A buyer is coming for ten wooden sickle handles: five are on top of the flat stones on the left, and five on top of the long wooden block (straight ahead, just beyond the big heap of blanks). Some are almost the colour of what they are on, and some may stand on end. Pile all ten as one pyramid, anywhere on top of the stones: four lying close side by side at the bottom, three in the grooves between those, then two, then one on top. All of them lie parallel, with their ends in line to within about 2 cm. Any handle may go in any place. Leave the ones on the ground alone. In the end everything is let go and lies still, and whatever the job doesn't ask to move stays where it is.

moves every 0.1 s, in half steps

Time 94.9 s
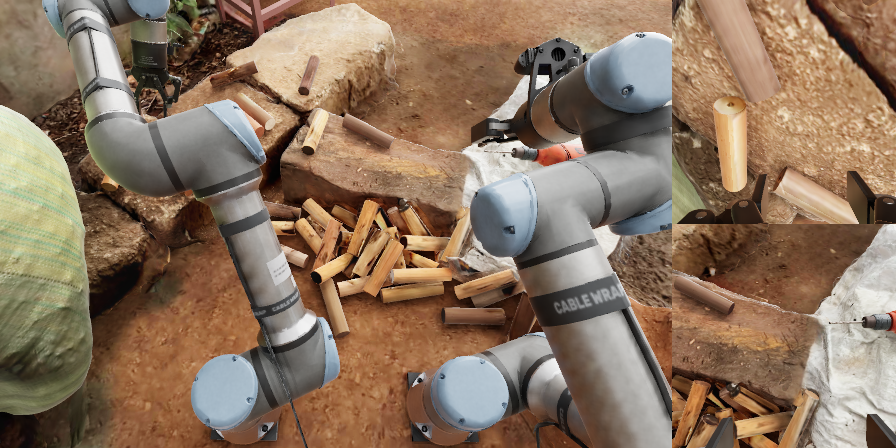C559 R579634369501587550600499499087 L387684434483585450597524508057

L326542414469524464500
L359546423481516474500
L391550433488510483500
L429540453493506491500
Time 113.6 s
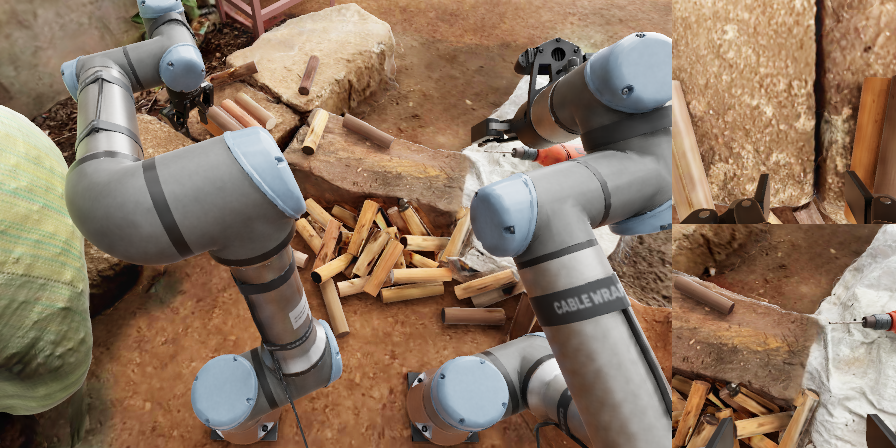C559 R579634369501587550600499499087 L417685423489599499556507583055

L380502322506448531500
L400516354505462524500
L418528383502474516500
L446526422501484508500
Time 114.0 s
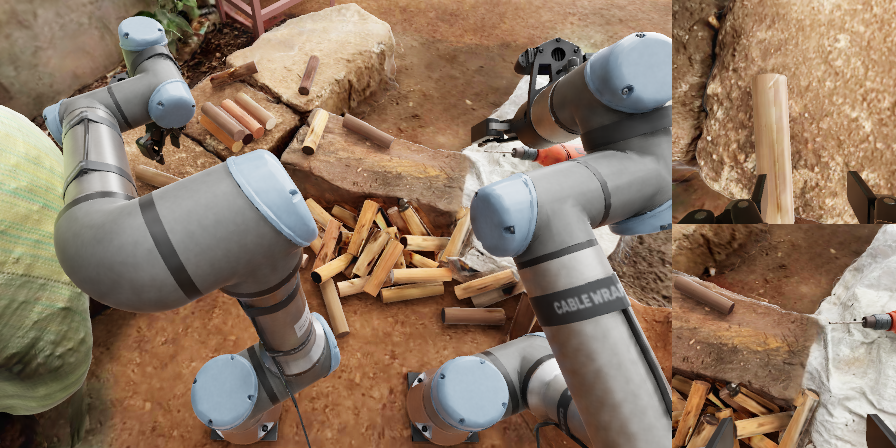C559 R579634369501587550600499499087 L405686405479598499540510591057

L466520454501492504500
L481512474
L490506487
L495504495
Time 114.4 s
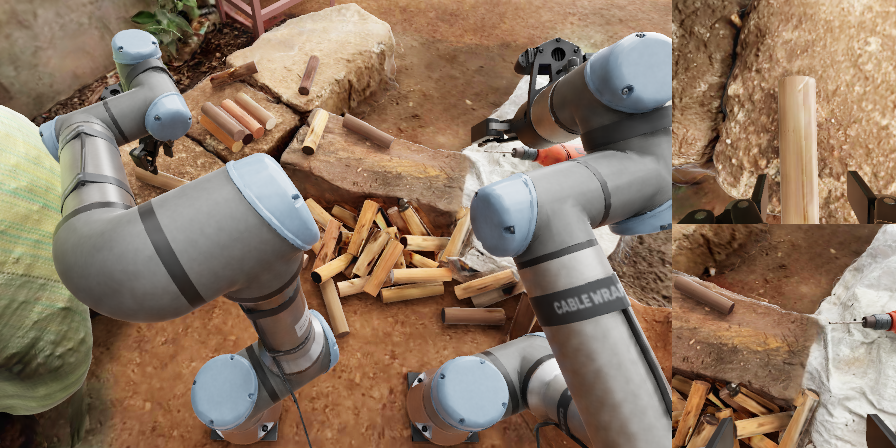C559 R579634369501587550600499499087 L402688401477597498538510592057

L498502496
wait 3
L494516499
L488530500
L484550498
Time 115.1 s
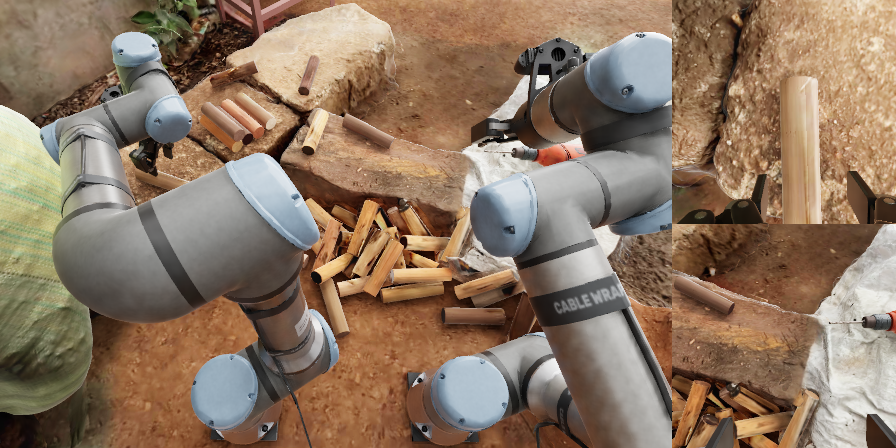C559 R579634369501587550600499499087 L401689400477597499537510592057

L482564498
L482568498
L484568498
L486558498
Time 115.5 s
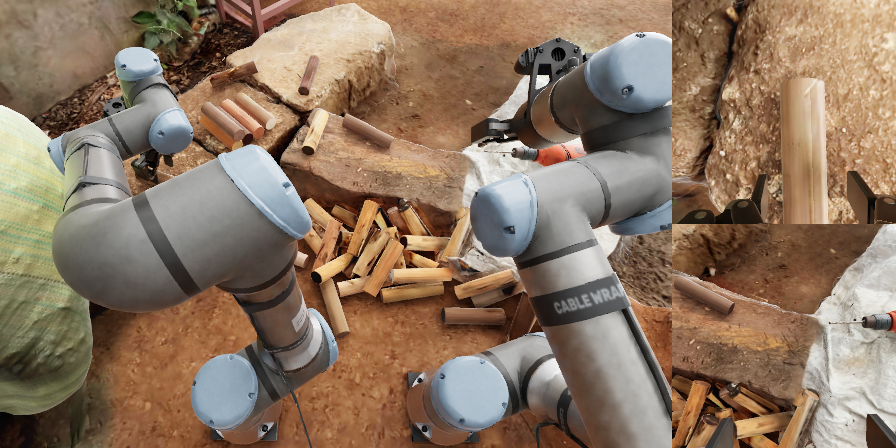C559 R579634369501587550600499499087 L399697400477597498537510592057

L490550499
L492538499
L494530499
L496522501
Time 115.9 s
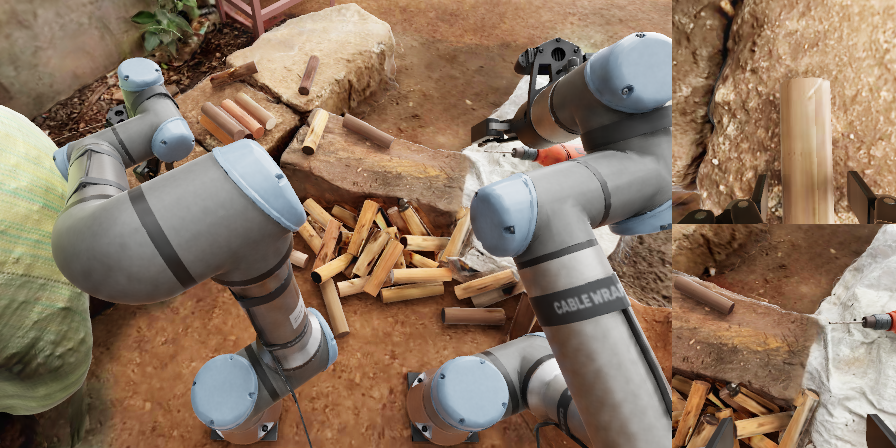C559 R579634369501587550600499499087 L398702400477597498537510592057

L498516500
L498510500500502498460
L500508500500502498460
L500504500500500498460
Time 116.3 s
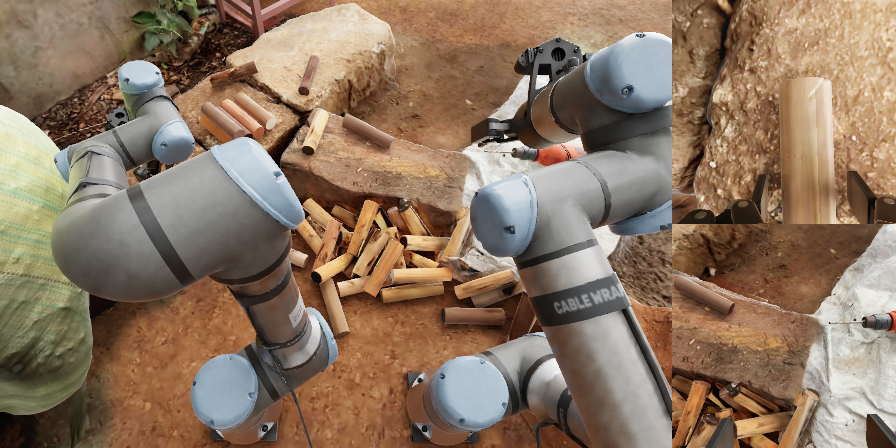C559 R579634369501587550600499499087 L398703400477597499538510592052

hold
L500504500498500500460
L500504500498500500465
L500504500498500500465
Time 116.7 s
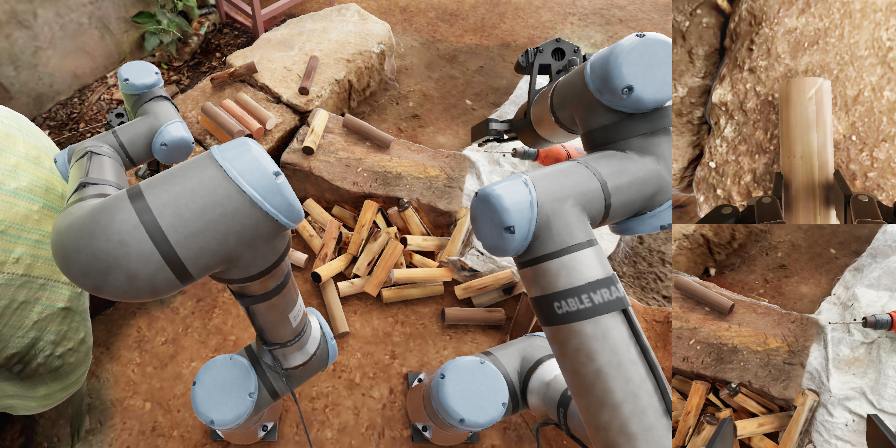C559 R579634369501587550600499499087 L398703400478597499538510592035

L500504500498500500465
hold
L500484500
L500464500
L519434526496502501490
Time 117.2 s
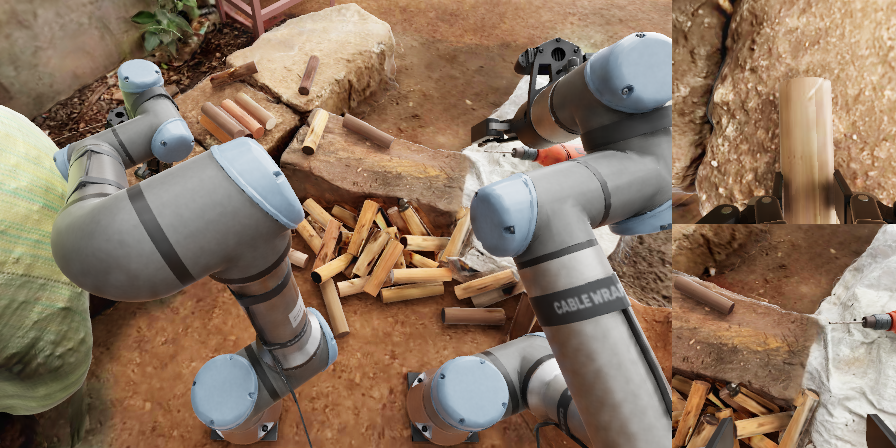C559 R579634369501587550600499499087 L398702400478597498538511592035

L539406549496506502490
L570398586485518510490
L595398615476528517490
L615410638467538522490
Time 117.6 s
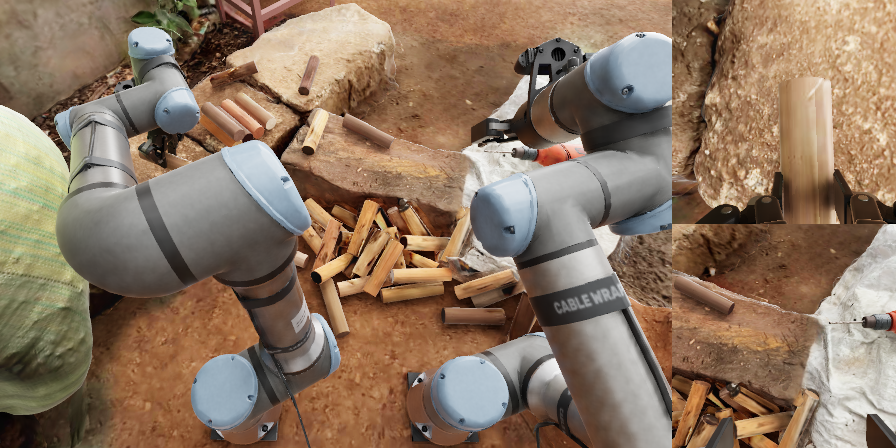C559 R579634369501587550600499499087 L404690409474596494543517589035

L627422653461544527490
L634436662457548530490
L638450666455550530490
L638464664459548527490
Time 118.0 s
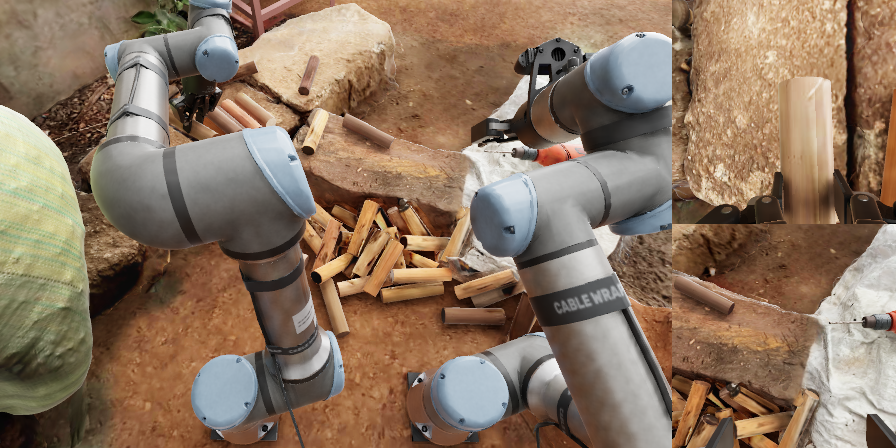C559 R579634369501587550600499499087 L419682428461591484556537575035

L636476662463544525490
L616492636472532520490
L597504611482522514490
L566510574489512507490
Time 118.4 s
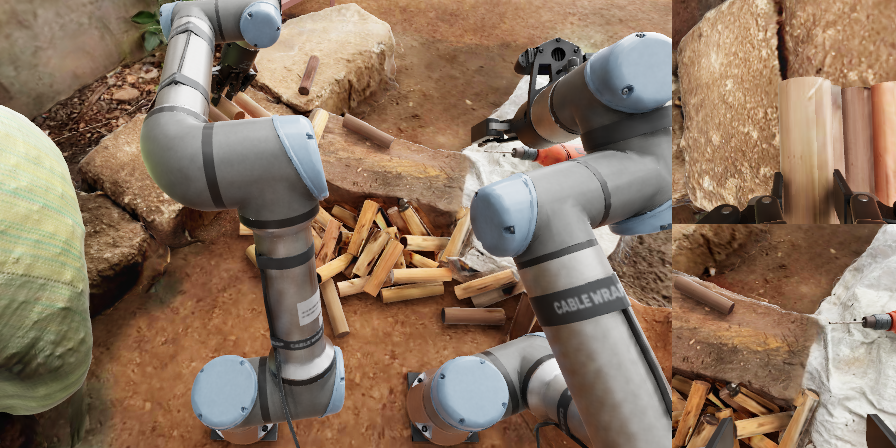C559 R579634369501587550600499499087 L434680445451585480562551560035

L540510545495506505490
L523508525
L512504513
L507502505
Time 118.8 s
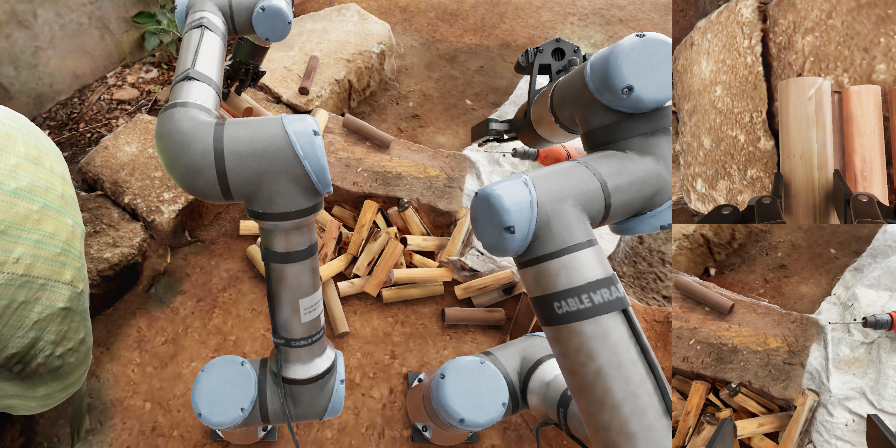C559 R579634369501587550600499499087 L437681449449584479562552558035

L502502504
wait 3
L503518508502500498490
L504534514503500496490
L502550514507500493490
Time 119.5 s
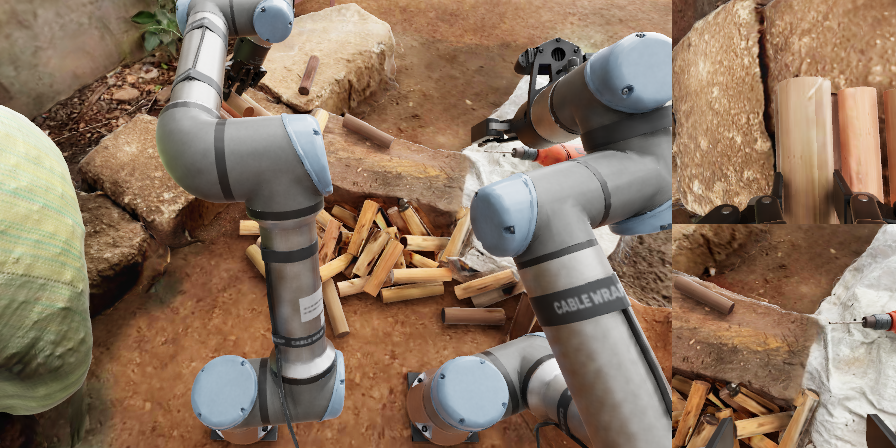C559 R579634369501587550600499499087 L438682450450584480562552559035

L499562510507500491490
L495562505505500493490
L492556499503500496490
L494544497
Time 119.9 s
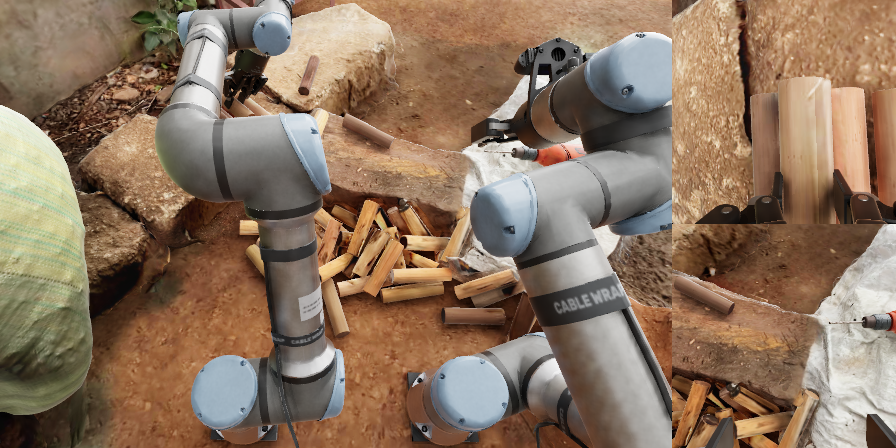C559 R579634369501587550600499499087 L437689451452586482564549560035

L494532497
L496520497502500498514
L498512498502500500510
L498506498500500500510
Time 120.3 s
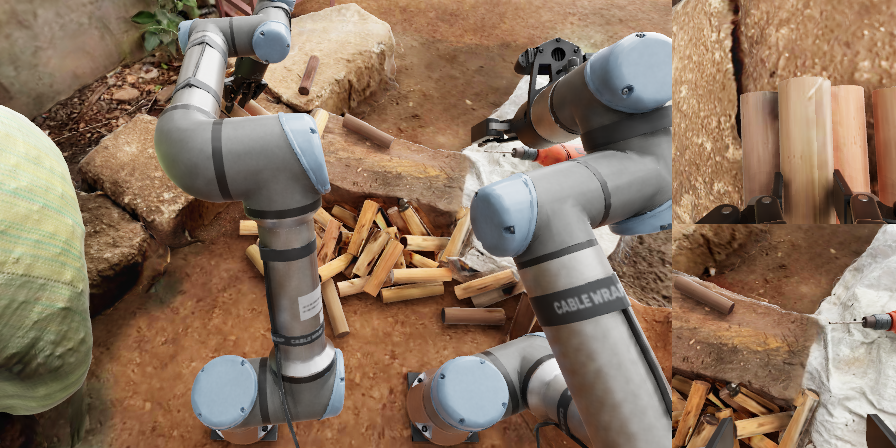C559 R579634369501587550600499499087 L437693450452586482564548560035

L498500498500500500510
L498498498500500500510
hold
hold
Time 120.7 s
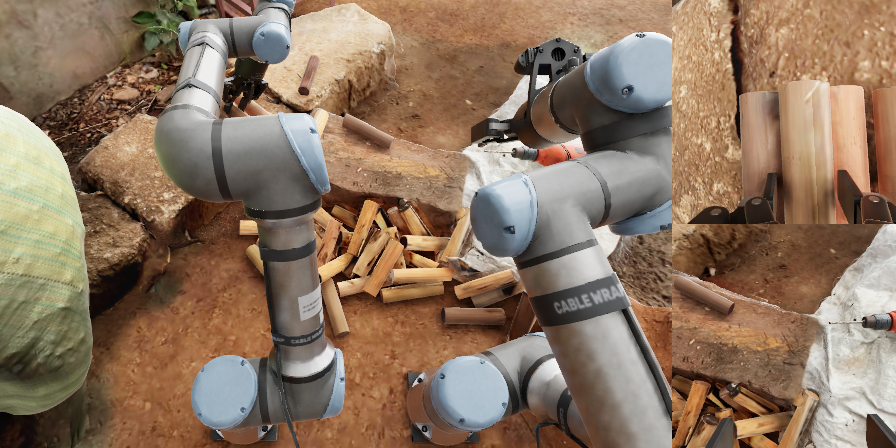C559 R579634369501587550600499499087 L437693450452586482564548560045

hold
L506482503
L513468508
L545448508502506498500
L577432506501510496500
L608442494502532486506
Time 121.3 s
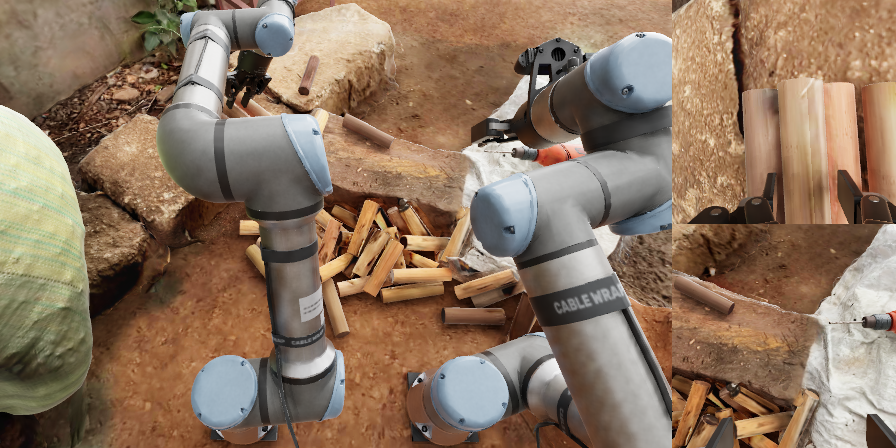C559 R579634369501587550600499499087 L441688451453586483566547559045

L629452483505552477506
L638470472506572469511
L643486465506584465511
L644494461507590463508
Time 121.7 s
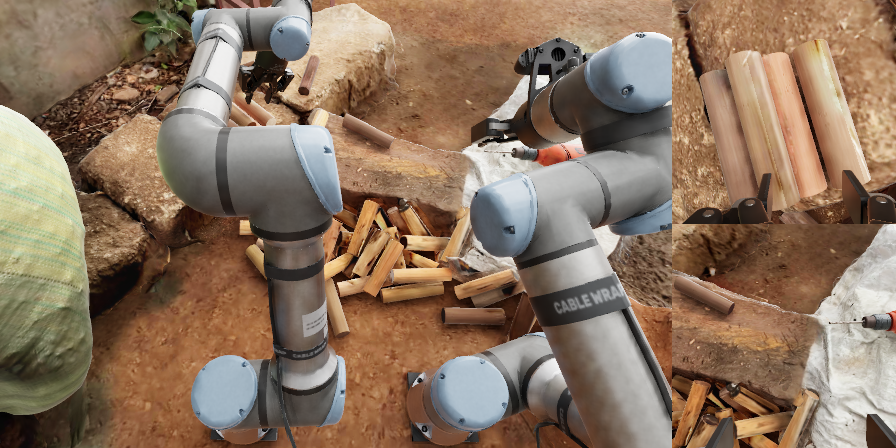C559 R579634369501587550600499499087 L457683448460592496584538540053

L644498457507594463506
L644498457507596463500
L643500455509596463500
L645502455508588465500
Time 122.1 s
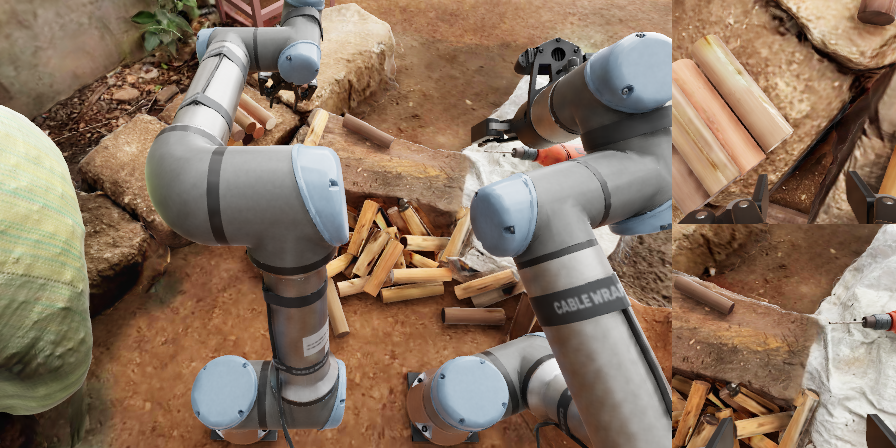C559 R579634369501587550600499499087 L474683443477597511597522505057

L649506455508580467500
L626516464505560475500
L603528473504540483500
L568524481503522492500
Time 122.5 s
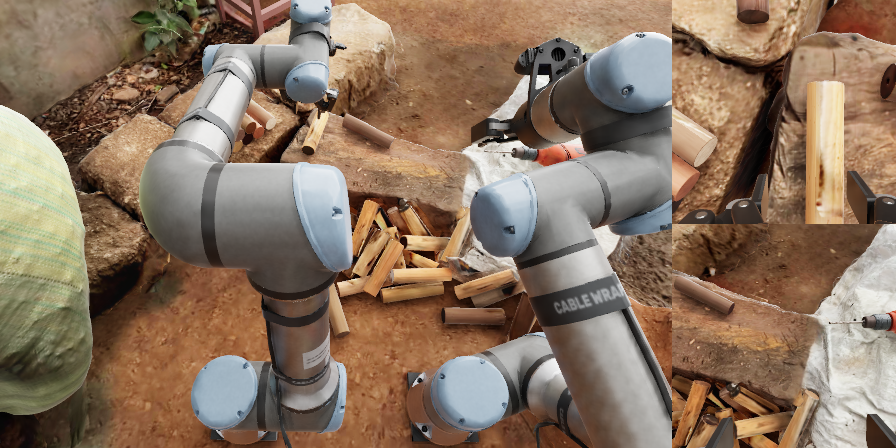C559 R579634369501587550600499499087 L489685439492598518597512478057

L541520489501512496500
L524512495
L512506496
L506502499
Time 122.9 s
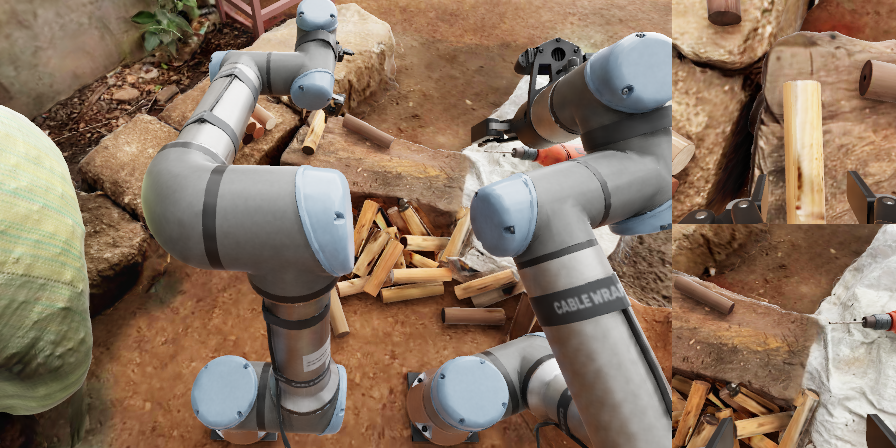C559 R579634369501587550600499499087 L492687438494598518596511475057

L504500499
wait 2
L502516502
L503532506
L501550508
L500568512
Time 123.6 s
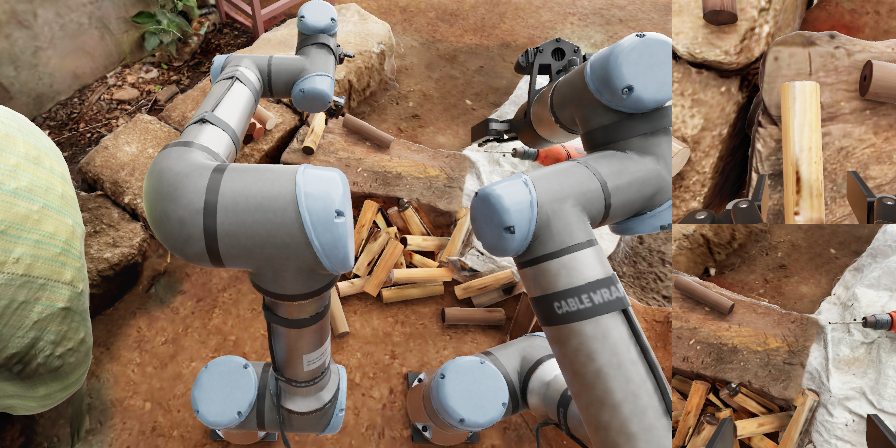C559 R579634369501587550600499499087 L493690438494598519596510475057

L500570512498500500500
L498570512
L497560510
L497552508
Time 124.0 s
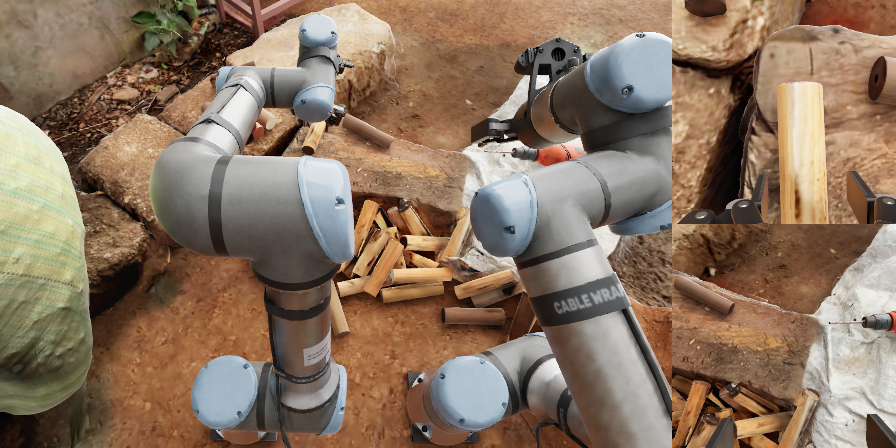C559 R579634369501587550600499499087 L493697440494598518596510475057

L497540506
L497530504
L496522502
L496516502
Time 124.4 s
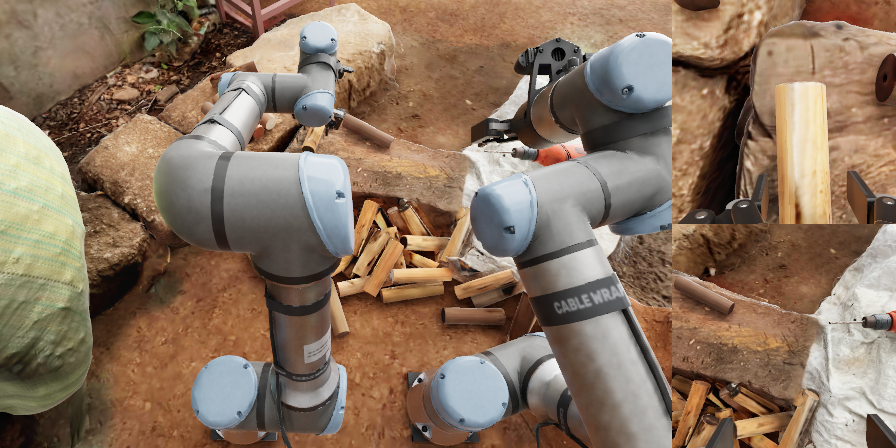C559 R579634369501587550600499499087 L493701440494598518596510474057

L498512500500498500460
L498510500500498500460
L498508500500498500460
L498506500
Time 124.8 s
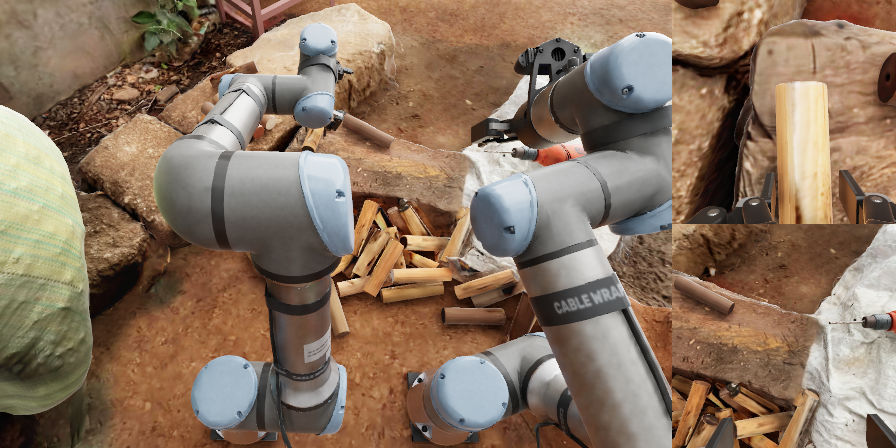C559 R579634369501587550600499499087 L493702440494598518596510475041

L498504500498500500460
L498504500498500500466
L498504500498500500466
L498504500498500500466
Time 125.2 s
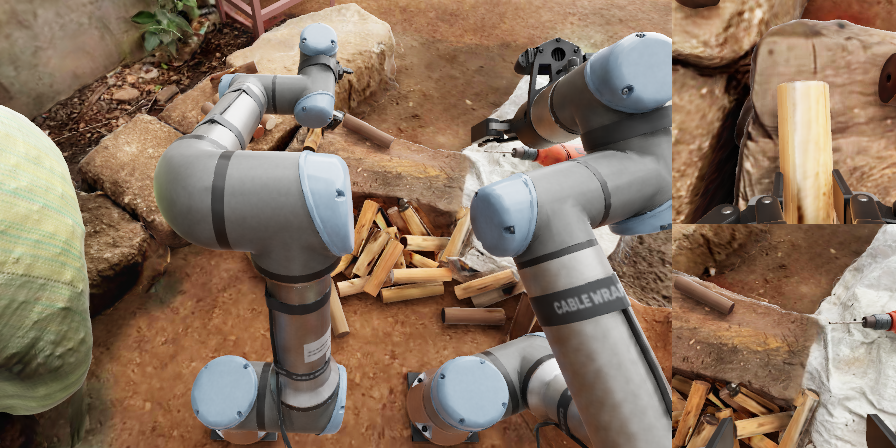C559 R579634369501587550600499499087 L493702441494598518596510475035

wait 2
L498484500
L498464500
L471436512499488506490
L445412527499476510490
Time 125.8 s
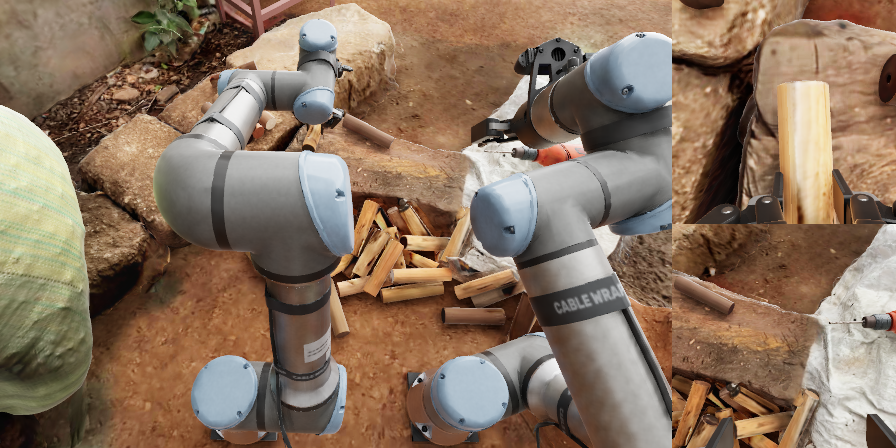C559 R579634369501587550600499499087 L491699441493598517597511476035

L420412539497452523490
L403420545496432531490
L393436548493416539490
L389446549491406543490
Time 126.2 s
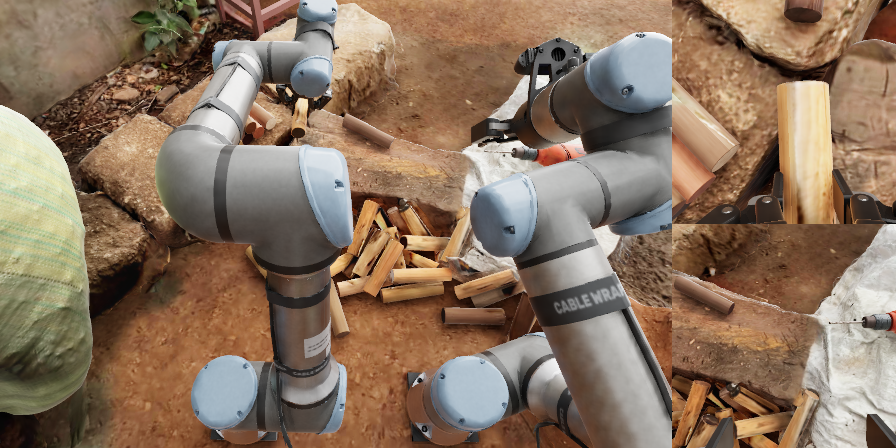C559 R579634369501587550600499499087 L481690446478597511598522501035

L389452549492402545490
L389454549492400547490
L388456551492400547490
L384458551492402547490
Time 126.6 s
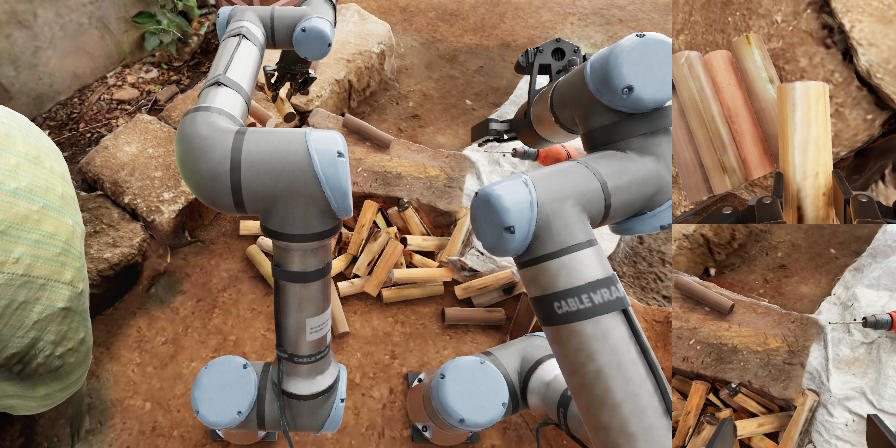C559 R579634369501587550600499499087 L467684452459591494583540538035

L391468548495422539490
L401480543496444529490
L427488530498466518490
L452494520499480510490
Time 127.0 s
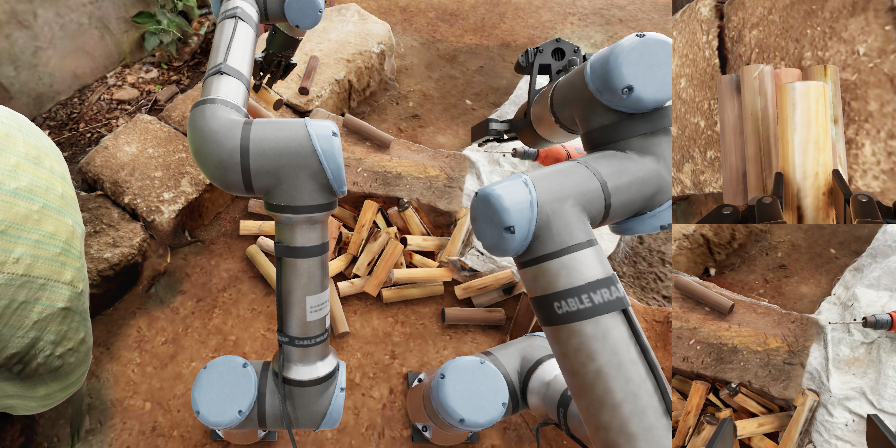C559 R579634369501587550600499499087 L455681457451585480564551557035

L473496512499490506490
L487498506
L494498503
hold
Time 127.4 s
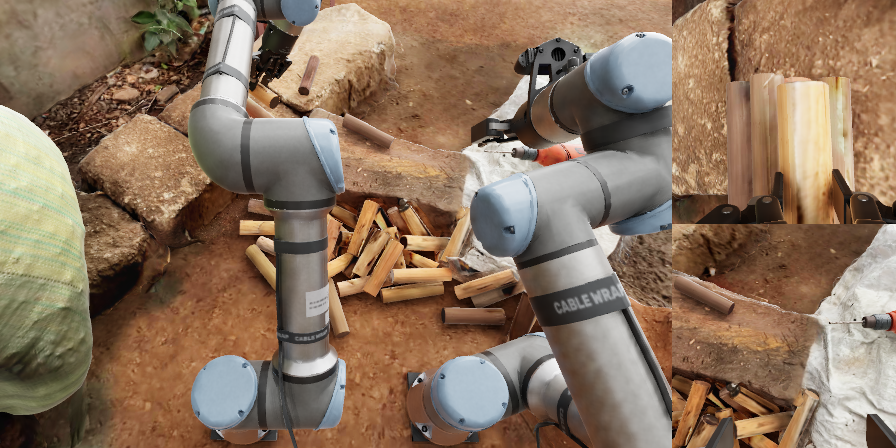C559 R579634369501587550600499499087 L453681458450584478561552559035

hold
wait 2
L484506500502500498490
L470514500
L455526498505500493490
